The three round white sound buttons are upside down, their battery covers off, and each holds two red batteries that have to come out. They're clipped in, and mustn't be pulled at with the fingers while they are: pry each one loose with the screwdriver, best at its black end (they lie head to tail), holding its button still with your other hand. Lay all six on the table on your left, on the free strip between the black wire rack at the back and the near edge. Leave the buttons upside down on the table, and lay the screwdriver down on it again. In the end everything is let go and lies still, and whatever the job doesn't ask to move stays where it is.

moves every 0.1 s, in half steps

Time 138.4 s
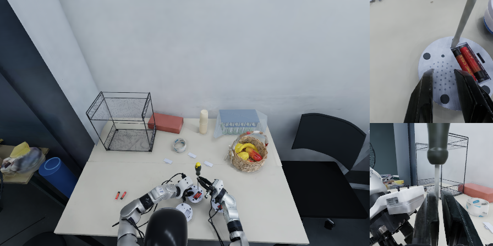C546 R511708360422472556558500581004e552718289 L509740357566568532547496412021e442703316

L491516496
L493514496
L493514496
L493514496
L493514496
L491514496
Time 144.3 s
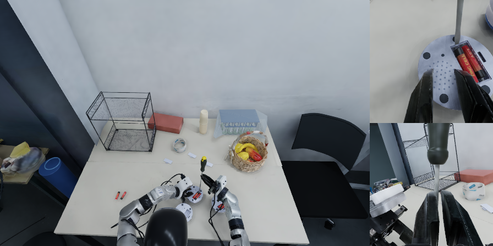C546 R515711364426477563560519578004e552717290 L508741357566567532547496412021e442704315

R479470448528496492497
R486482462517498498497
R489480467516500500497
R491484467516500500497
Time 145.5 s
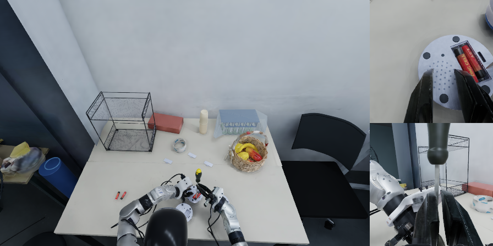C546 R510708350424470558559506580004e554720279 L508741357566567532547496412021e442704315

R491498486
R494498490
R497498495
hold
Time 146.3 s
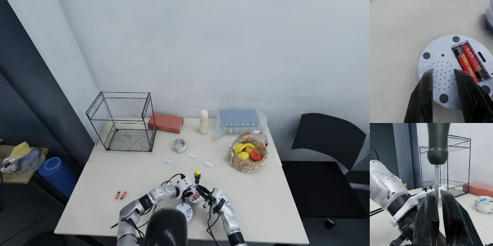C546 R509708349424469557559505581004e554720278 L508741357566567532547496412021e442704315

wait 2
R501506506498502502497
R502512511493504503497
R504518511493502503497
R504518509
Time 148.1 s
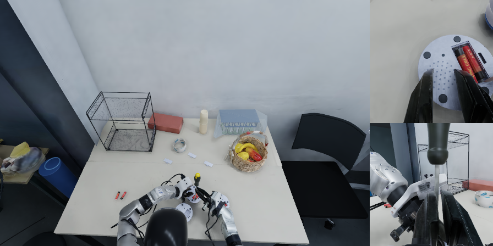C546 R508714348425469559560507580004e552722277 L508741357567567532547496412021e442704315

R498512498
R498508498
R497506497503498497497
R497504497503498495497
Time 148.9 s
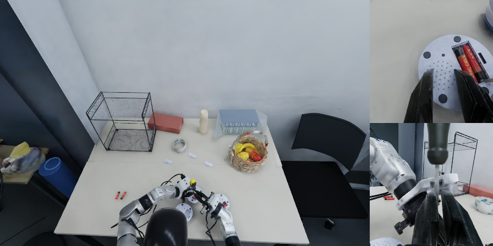C546 R505714345421470554559489580004e551722276 L508741357567567532547496412021e442704315

R485508484517500481497
R487508485514500483497
R489508487514500485497
R487510485516500483497
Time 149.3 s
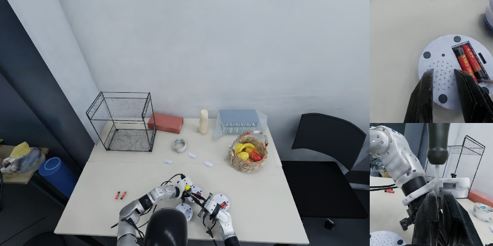C546 R503715342418473550557475579004e551723276 L508741357567567532547496412021e442704315

R492508490511502488497
R494508492511502488497
R492508492511502488497
R492508490513502487497
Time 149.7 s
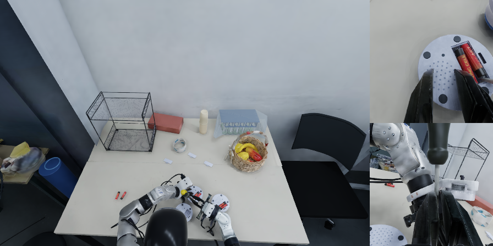C546 R501716340416475548554464576004e551723275 L508741357567567532547496412021e442704315

R492506490511500488497
R494502492508500494497
hold
hold
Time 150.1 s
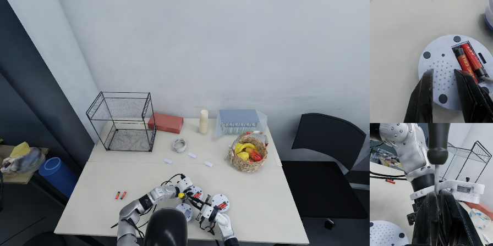C546 R500717339415477547553458574004e550723275 L508741357567567532547496412021e442704315

hold
hold
R505496507491504510497
R507490514484506517497
R515480522471506526497
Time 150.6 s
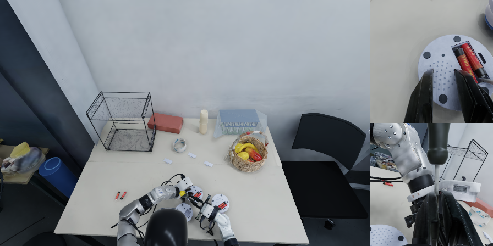C546 R501716340418474551557465575004e550723274 L508741357567567532547496412021e442704315

R518472527467502529497
R524464530466500531497
R525456532466500531497
R549440519480504524497 L498498500
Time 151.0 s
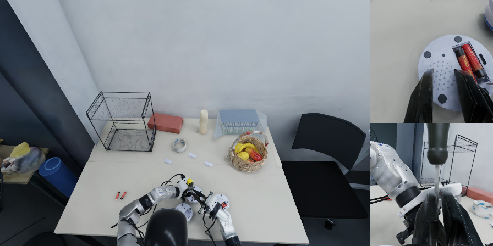C546 R505710345423471557561490578004e553721275 L508741357567567532547496412021e442704315

R572430508494510517497 L499494496
R601448496504514511497 L499490494
R616472494506514510497 L501488496
R628486494508514508497 L503486497
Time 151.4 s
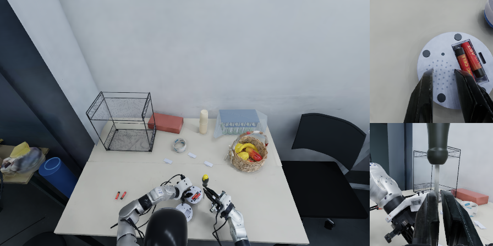C546 R520703344429467562567495574004e558717271 L507741356565569532547496412021e441703315

R638488497508516508497 L505482497
R626494496506516508497 L507470497
R614500495506514508497 L510456502503502495500
R583500496505512505497 L518456502507490497500
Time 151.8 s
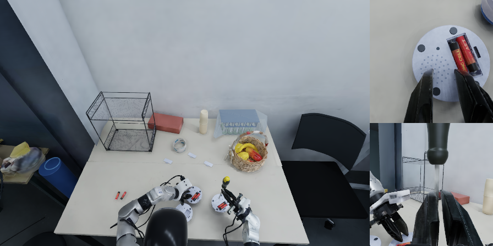C546 R539703343435461566572496569004e559716269 L506741353562572530548495412021e441703315

R560500499503508503497 L530456505513476499500
R533496499 L538460503514468501500
R520494501 L539466501514464503500
R512492501 L538466503514462503495
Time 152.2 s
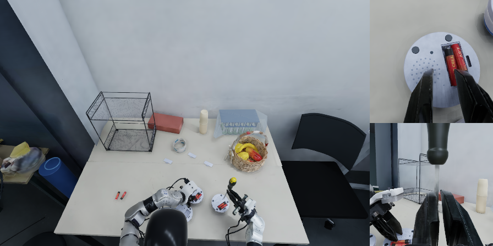C546 R544704343437460567573497568004e559715270 L511739351551574543562502422020e448707315

R510494502 L537468500514460503495
R510494502 L521470509513470499495
R510494502 L511472513507484495500
R508496500 L504474519508492494500
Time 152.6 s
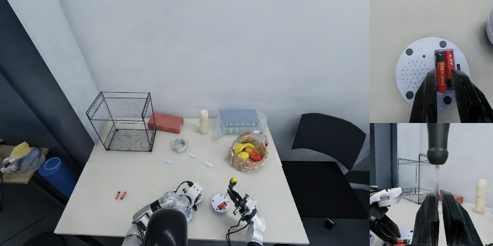C546 R545703343437460567574496567004e560715270 L514739350542575552572508431015e454710314

R504496501 L509474514506496491500
L511472515507496489500
L511472513507496489500
L510476510506498491500
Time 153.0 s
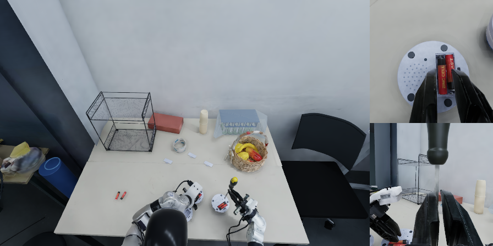C546 R545703343437460567574496567004e560715270 L514737351543573553573507432015e454710314

L506482508505498495500
L503490505
L502496502
hold
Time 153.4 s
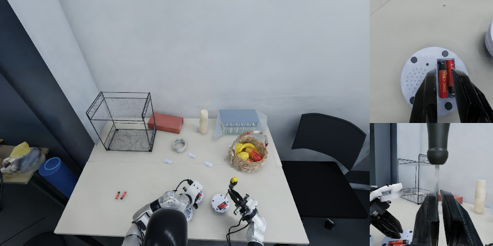C546 R545703343437460567574496567004e560715270 L515736352544572555573507432015e454710314

hold
hold
L503506503
L507514506498498500500
L509518506
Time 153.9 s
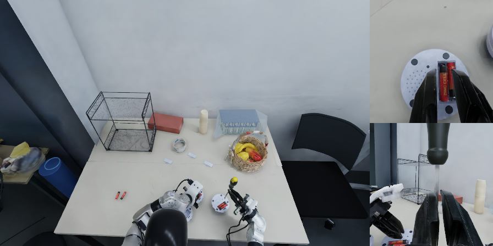C546 R545703343437460567574496567004e560715270 L515736353543571555574506433015e455710314

L509520506498496500500
L505520505
L503520503
L498520498
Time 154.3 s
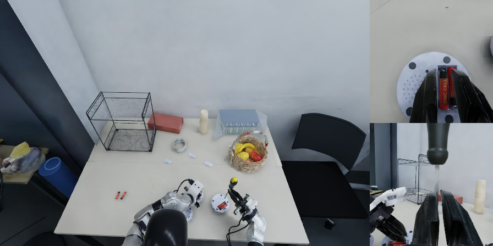C546 R545703343437460567574496567004e560715270 L516738354543571556575506435015e456710314

L499518496
L499516496
L499514496
L499512496
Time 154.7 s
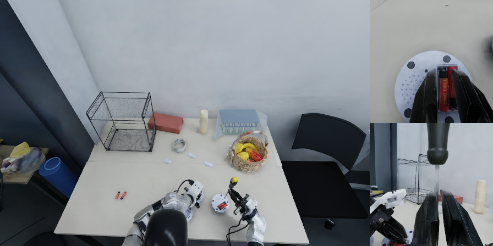C546 R545703343437460567574496567004e560715270 L517739354543571556575506435015e456711314

L497512495
L497510495
L499510496
L498506498
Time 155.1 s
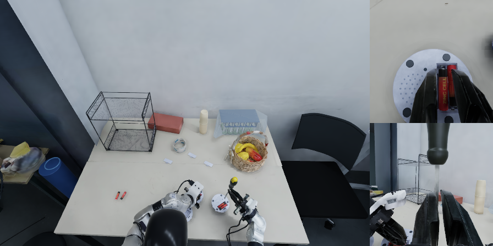C546 R545703343437460567574496567004e560715270 L516740354543571556575506434015e456711314

L498506498
L498504498
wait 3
L500502498500500502495
L500502498500500502495
L498502500500500502495
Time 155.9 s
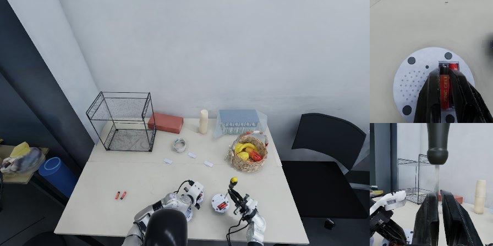C546 R545703343437460567574496567004e560715270 L516740354543571556575506435010e456711313

L500502500500502500495
L500502500500502500495
L500500498500502500495
L500500500500500500508
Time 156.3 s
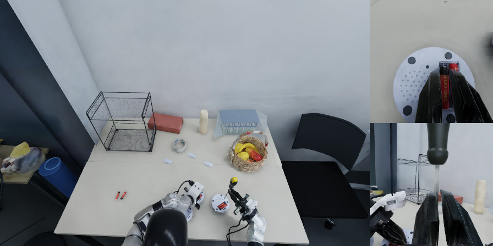C546 R545703343437460567574496567004e560715270 L517740354543571555575506434009e456711313

hold
hold
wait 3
L500486500
L498474500
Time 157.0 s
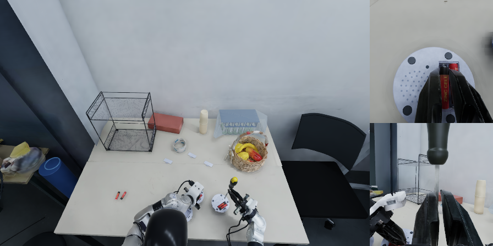C546 R545703343437460567574496567004e560715270 L516740353542572555575507434009e455711314

L463450502498492500500
L431430507497486497500
L393440508497482495500
L372468506495480495500
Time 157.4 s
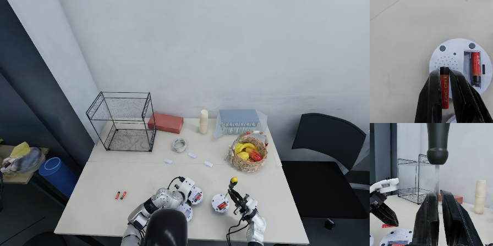C546 R545703343437460567574496567004e560715270 L501733355536574557581506441009e447709313

L362482503495480493500
L363482506497480493500
L363482508497480493500
L362484510499480494500
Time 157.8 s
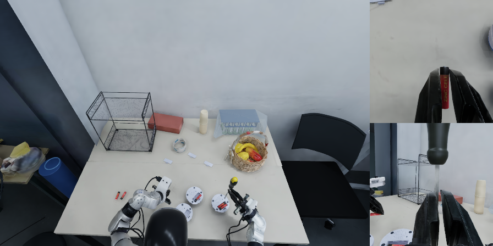C546 R545703343437460567574496567004e560715270 L475733355528576558588504452009e430709306

L358484511499480494500
L359482515501478496500
L352482518501476496500
L352484520499476496500
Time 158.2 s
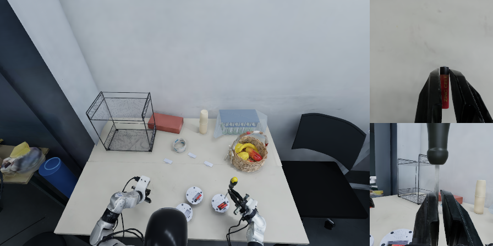C546 R545703343437460567574496567004e560715270 L449733356522579557593501463009e418703296

L354500520501476496500e458454451
L364514520503476497500e472466461
L385556517502476498500
L399586518502476500500
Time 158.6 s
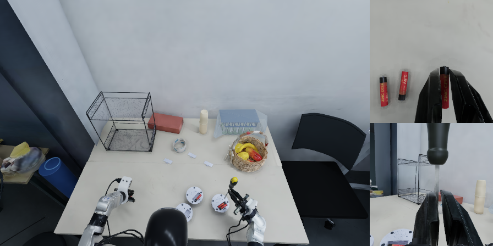C546 R545703343437460567574496567004e560715270 L428741357516580558597497477009e413699289

L435576514503484503500
L460548511505490505500
L482518508505496503500
L488508506
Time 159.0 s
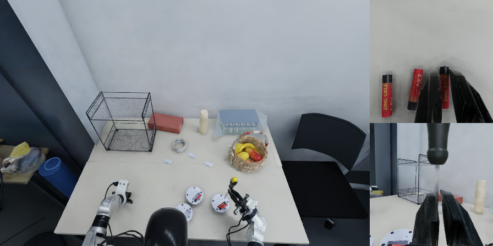C546 R545703343437460567574496567004e560715270 L423749359513579560598498481009e414703288

L488506499
L491506496
L491506496497498503514
L491506496497498503508
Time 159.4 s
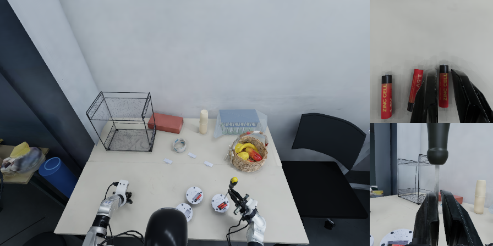C546 R545703343437460567574496567004e560715270 L423750359513579559598498481017e414703288

L490504498
L489496502
L491496502
L493496503
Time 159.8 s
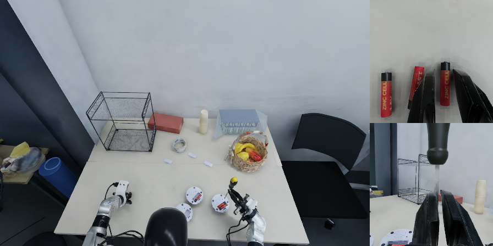C546 R545703343437460567574496567004e560715270 L422750358512580559598498482017e414703288

L496496501
L496496501
hold
hold
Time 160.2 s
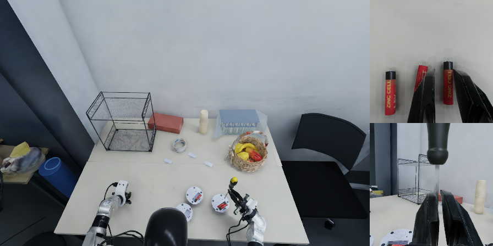C546 R545703343437460567574496567004e560715270 L421750358511580559598499482017e414703288

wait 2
L502486500
L502474500
L528440496497508495500
L552410496496514491500
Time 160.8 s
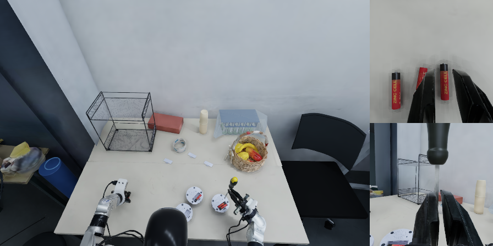C546 R545703343437460567574496567004e560715270 L423743359513579559598499480017e413701289

L587410489496520489500
L607430481492522488500
L631464476492524488500
L643486475492526488500
